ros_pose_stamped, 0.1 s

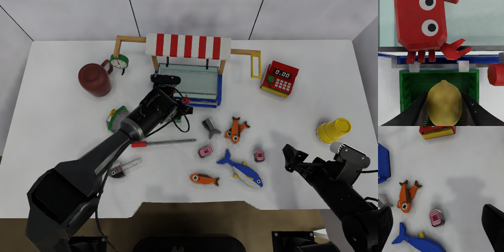R 238 -283 168, 70 8 -71, -27 -89 -37, 90. L 411 54 54, 33 -4 -94, -10 -100 1, 29. Camera 127 2 757, 31 -1 -95, -2 -100 0
right_pose: {position: {x: 0.2377, y: -0.2830, z: 0.1680}, orientation: {x: -0.901, y: 0.202, z: -0.362, w: 0.126}}
right_gripper: {position: 0.0895}
left_pose: {position: {x: 0.4114, y: 0.0539, z: 0.0544}, orientation: {x: 0.985, y: -0.046, z: 0.167, w: 0.012}}
left_gripper: {position: 0.0294}

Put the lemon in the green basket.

right_pose: {position: {x: 0.2378, y: -0.2832, z: 0.1680}, orientation: {x: -0.901, y: 0.202, z: -0.363, w: 0.125}}
right_gripper: {position: 0.0890}
left_pose: {position: {x: 0.4127, y: 0.0578, z: 0.0386}, orientation: {x: 0.986, y: -0.040, z: 0.161, w: 0.006}}
left_gripper: {position: 0.0244}
